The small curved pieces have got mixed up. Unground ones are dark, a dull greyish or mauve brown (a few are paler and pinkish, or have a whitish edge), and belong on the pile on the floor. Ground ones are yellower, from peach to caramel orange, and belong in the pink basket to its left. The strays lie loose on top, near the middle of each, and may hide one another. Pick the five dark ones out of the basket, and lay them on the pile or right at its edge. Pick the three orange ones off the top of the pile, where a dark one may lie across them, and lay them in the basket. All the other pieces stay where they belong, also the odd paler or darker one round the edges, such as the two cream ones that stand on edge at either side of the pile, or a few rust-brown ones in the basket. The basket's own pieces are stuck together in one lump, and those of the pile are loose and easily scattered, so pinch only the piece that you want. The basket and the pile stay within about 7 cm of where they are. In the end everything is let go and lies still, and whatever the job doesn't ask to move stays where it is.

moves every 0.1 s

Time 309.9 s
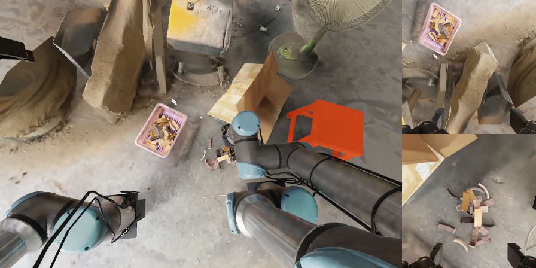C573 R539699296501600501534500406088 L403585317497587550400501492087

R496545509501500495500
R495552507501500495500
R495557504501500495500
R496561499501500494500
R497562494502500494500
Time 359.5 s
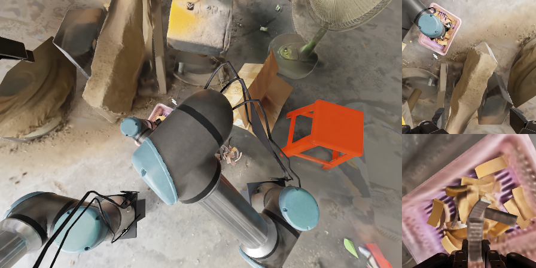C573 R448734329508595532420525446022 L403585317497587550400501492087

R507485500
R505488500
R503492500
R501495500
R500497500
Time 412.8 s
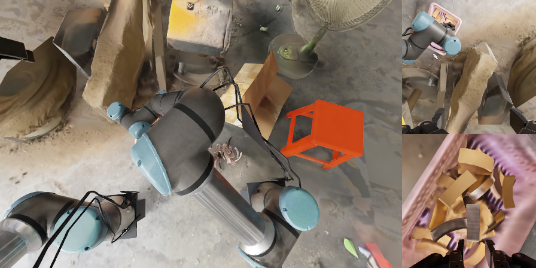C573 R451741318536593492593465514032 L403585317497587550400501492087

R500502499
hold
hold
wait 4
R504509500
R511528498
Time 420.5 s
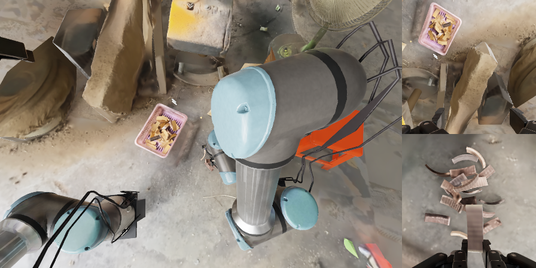C573 R523725291500600500512500401023 L403585317497587550400501492087

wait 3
R501504501
R503514503
R507528504
R512543503
R516555500
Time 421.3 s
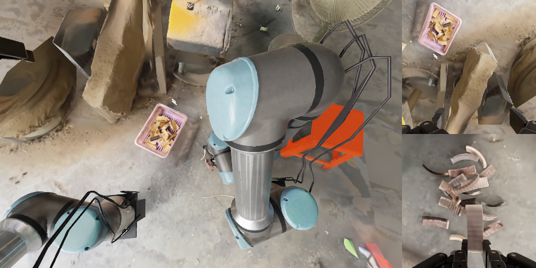C573 R524731292500600500511499401023 L403585317497587550400501492087

R520562495
R521562490
R520556487
R517543487
R512529490
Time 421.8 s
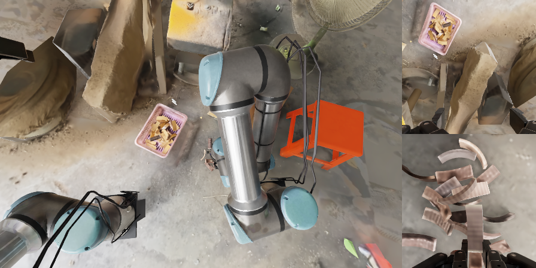C573 R530748289500600500511499401023 L403585317497587550400501492087

R507517494
R504509497
R502505499
R501502499
hold
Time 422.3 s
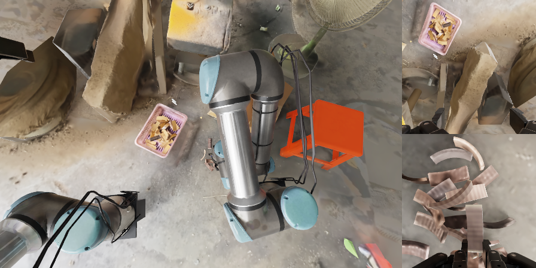C573 R532751288500600500511499401023 L403585317497587550400501492087

hold
hold
hold
hold
hold
R500500500500500500514
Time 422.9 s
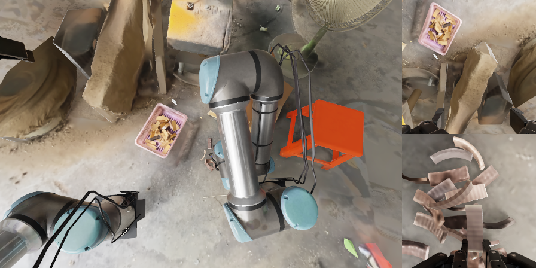C573 R532751288500600500512500401023 L403585317497587550400501492087

R500500500500500500509
R500500500500500500509
R500500500500500500509
R500494500500500500509
R500488500
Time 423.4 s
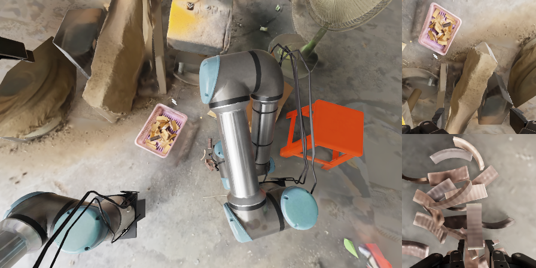C573 R532751288500600500512500401031 L403585317497587550400501492087

R499482501
R499478501
R499482501
R498481501
R497481502
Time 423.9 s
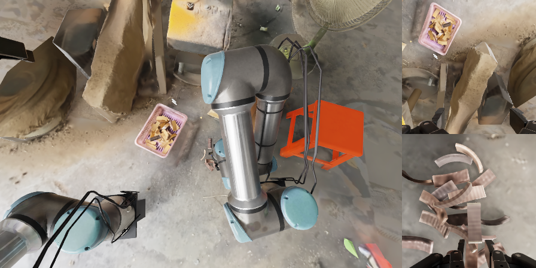C573 R531745288500600500512500401031 L403585317497587550400501492087

R497484502
R496483502
R496481502
R496484502
R496483502
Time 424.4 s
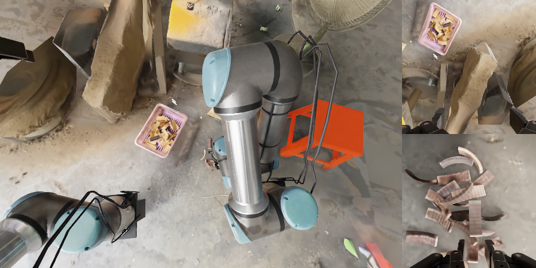C573 R530741288500600500512500401031 L403585317497587550400501492087

R496481502
R496485502
R497489501
R498493501
R499496500
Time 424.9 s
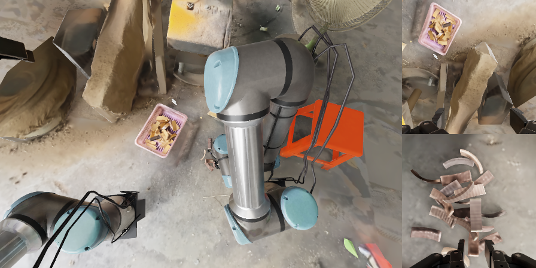C573 R529736289500600500512500401031 L403585317497587550400501492087

R500498500
hold
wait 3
R493502506501499502500
R472507521502496505500
R441512541503493510500
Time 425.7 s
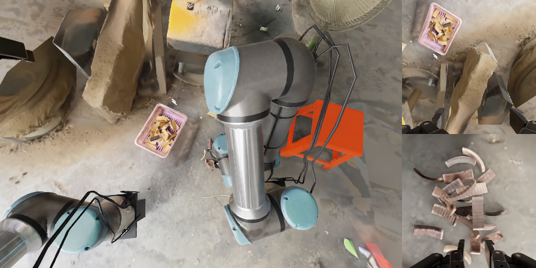C573 R529736290500600500512500401031 L403585317497587550400501492087

R403514560504488515500
R414511552503489514500
R385503559503486517500
R359491559502484520500
R382489546502487516500
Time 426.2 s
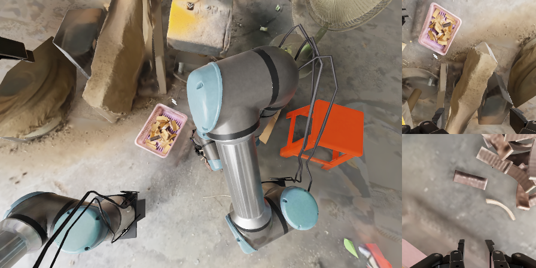C573 R497739308483598503525507403031 L403585317497587550400501492087

R362477541501485518500
R398479527500488513500
R385469521500487515500
R386464514499487514500
R400466509499489513500
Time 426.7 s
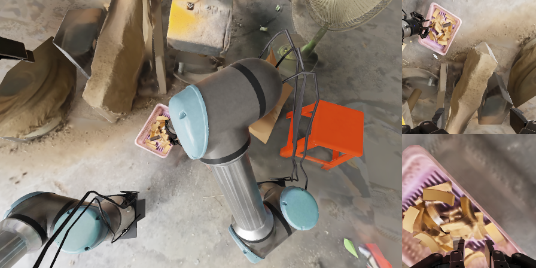C573 R462732317467594500536512407031 L403585317497587550400501492087

R426473505499492509500
R454482502499495506500
R475490500500497503500
R487495500
R494497500
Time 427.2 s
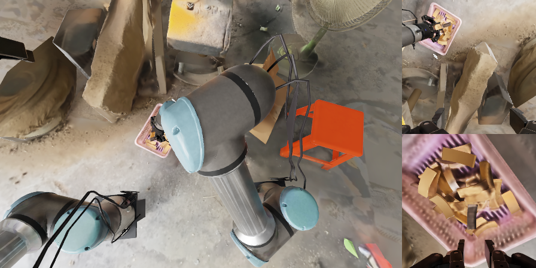C573 R448727318462592497540514410031 L403585317497587550400501492087

R497499500
hold
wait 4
R493516501
R476551502
R462588499
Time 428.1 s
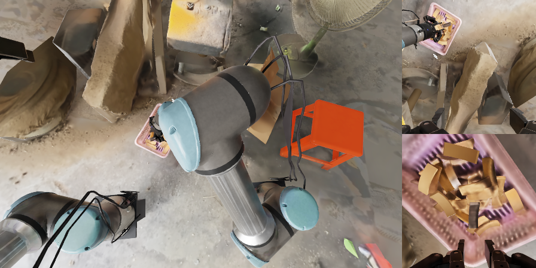C573 R445730318461592497541514410031 L403585317497587550400501492087

R460599496
R469581495
R481555494
R490532496
R496516497
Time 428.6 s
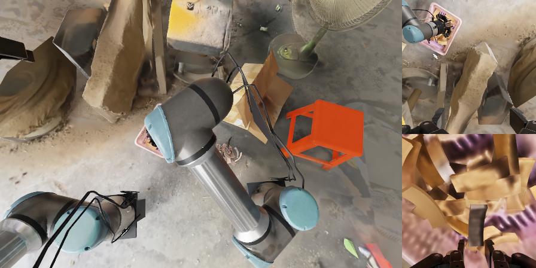C573 R437751317461592497541514410031 L403585317497587550400501492087

R498508499
R500504499
R500502500
hold
hold
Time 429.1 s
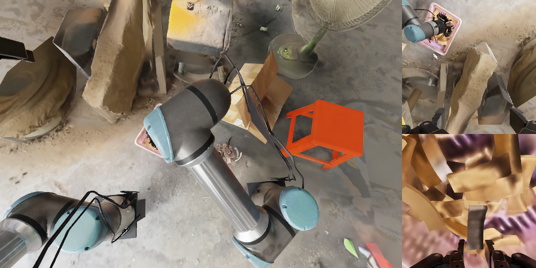C573 R436753317461592497541514410031 L403585317497587550400501492087

hold
hold
R501499500500500500469
R501499500500500500469
R501499500500500500469
hold
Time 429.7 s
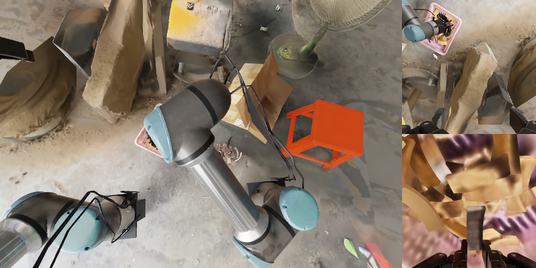C573 R436753317461592497541514410023 L403585317497587550400501492087

R501493501500500500477
R502487501500500500478
R502487500500500500478
R503484500500500500478
R503482500
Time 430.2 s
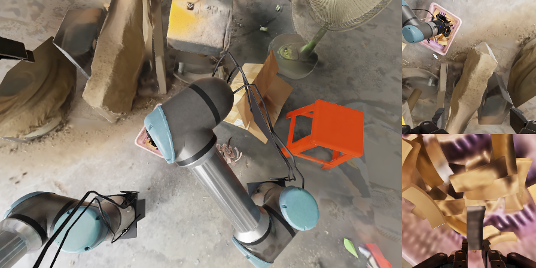C573 R437750317461592497541514410022 L403585317497587550400501492087

R503484500
R503483500
R504481500
R503484499
R504483499
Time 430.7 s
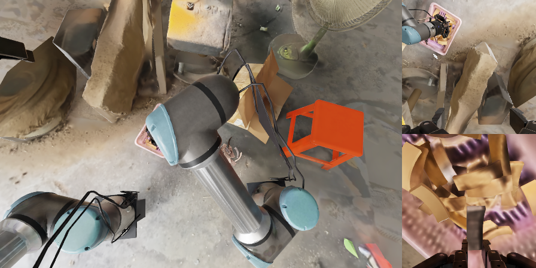C573 R438745317462592497540514410022 L403585317497587550400501492087

R505481498
R504484499
R505483498
R505482498
R504484498
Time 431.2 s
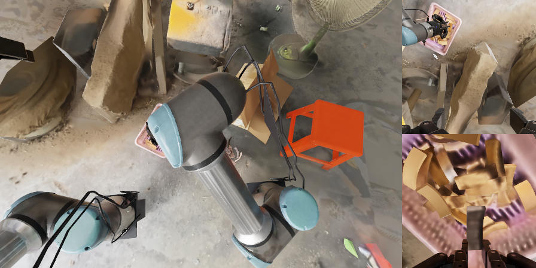C573 R440739316462592497540514410022 L403585317497587550400501492087

R505483498
R505482498
R505484498
R505483498
R506481498
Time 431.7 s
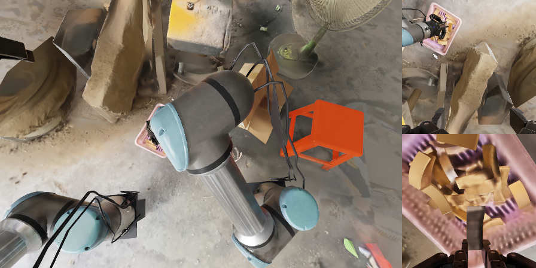C573 R441734316462592497540514410022 L403585317497587550400501492087

R505484498
R503488499
R502493499
R501497500
hold
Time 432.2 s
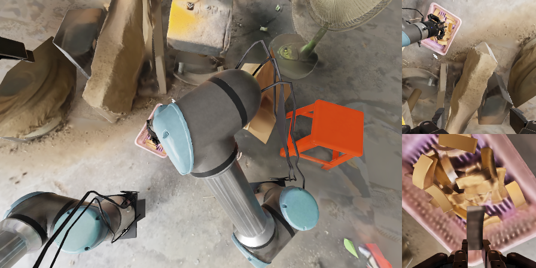C573 R443731316462592497540514410022 L403585317497587550400501492087

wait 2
R512502505499504498490
R547508516496515493490
R597515527493530486490
R651521531489547478490
R632518525490541480490
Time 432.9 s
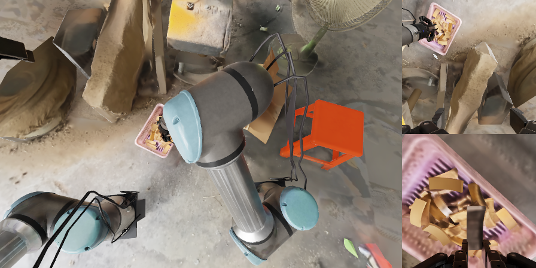C573 R457733320468595499527508404022 L403585317497587550400501492087

R600512515493531485490
R621511504491538482490
R647509491489547477490
R627507489491541480490
R640503475489545478490
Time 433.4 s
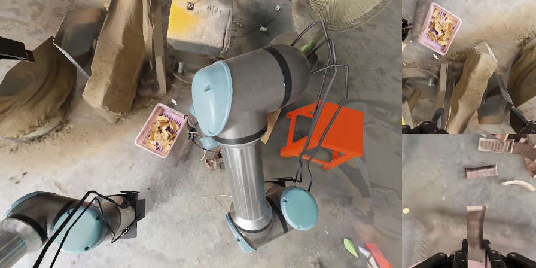C573 R497737323488599498484496401022 L403585317497587550400501492087

R601501477492533484490
R599498469492533484490
R580497471493527486490
R558498477495520490490
R537498484497513493490
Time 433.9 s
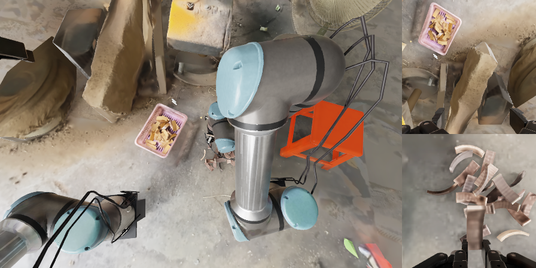C573 R527737316503600491451494413022 L403585317497587550400501492087

R520499491499507496490
R510500496500503498490
R504500498
hold
hold
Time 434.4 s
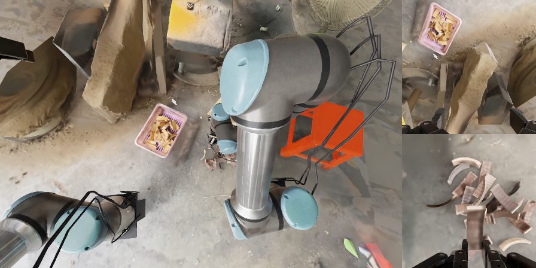C573 R532737313506599490445495416022 L403585317497587550400501492087

hold
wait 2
R504512502
R512538503
R522563501
R524569499
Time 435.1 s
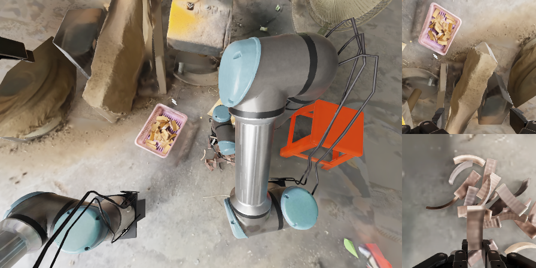C573 R535744314506599490445495416022 L403585317497587550400501492087

R520555498
R513536497
R508520498
R504510499
R502505500
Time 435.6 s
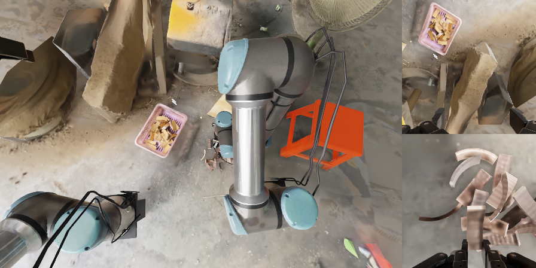C573 R539755313506599490445495416022 L403585317497587550400501492087

R501502500
hold
hold
hold
hold
R499499500499500500514
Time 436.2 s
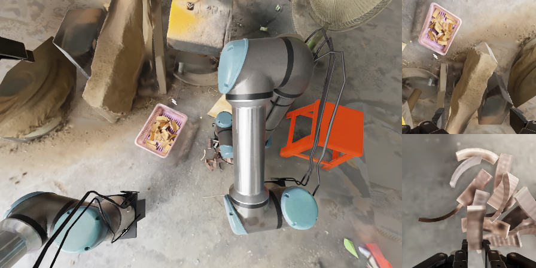C573 R539756313506599490445495416022 L403585317497587550400501492087

R499499500499500500509
R499499501500500500509
R499499501500500500509
R499493501500500500509
R499488502
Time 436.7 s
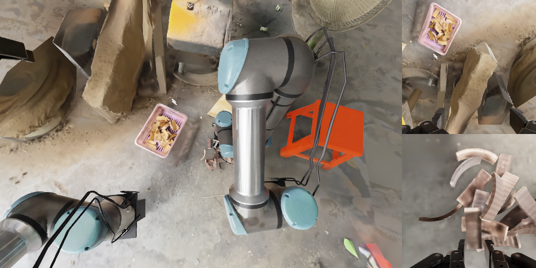C573 R539755313506599490445495416031 L403585317497587550400501492087

R499487501
R500483500
R500481500
R500483500
R500481499
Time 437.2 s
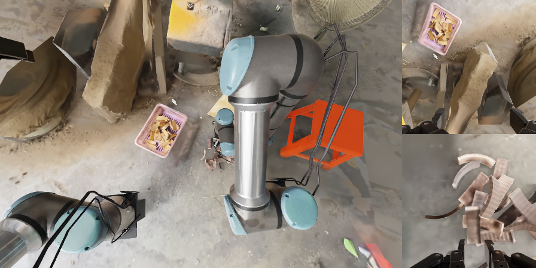C573 R538750314506599490445495416031 L403585317497587550400501492087

R500480499
R501482498
R501481498
R501480498
R501483498
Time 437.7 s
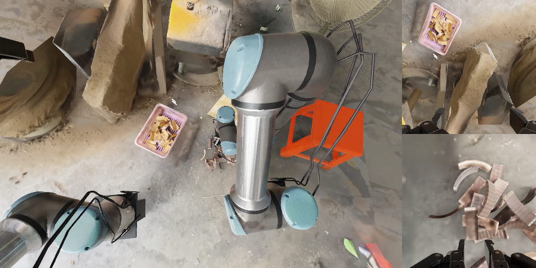C573 R538744314506599490445495416031 L403585317497587550400501492087

R501481499
R501480499
R501482499
R501487499
R501492499
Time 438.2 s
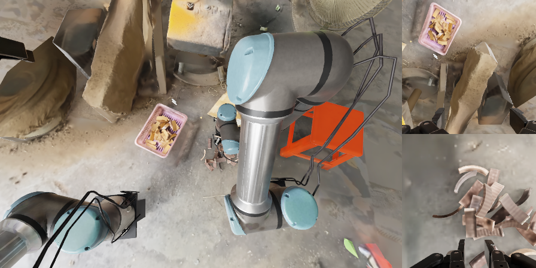C573 R539739314506599490445495416031 L403585317497587550400501492087

R501496499
R501498499
hold
hold
hold
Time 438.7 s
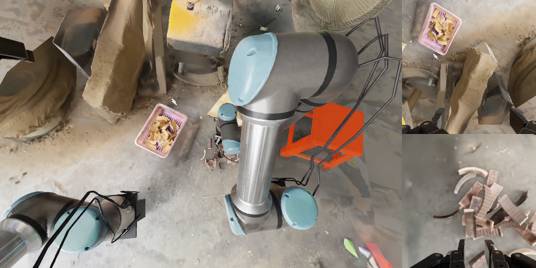C573 R539738313506599490445495416031 L403585317497587550400501492087

hold
hold
hold
hold
hold
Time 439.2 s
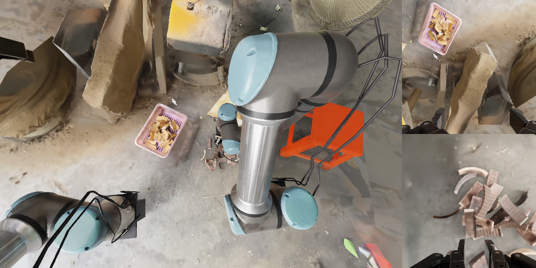C573 R539738313506599490445495416031 L403585317497587550400501492087

hold
hold
hold
hold
hold
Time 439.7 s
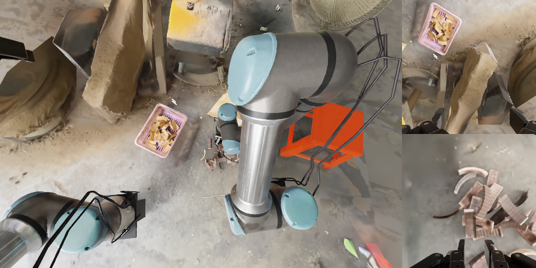C573 R539738313506599490445495416031 L403585317497587550400501492087

done
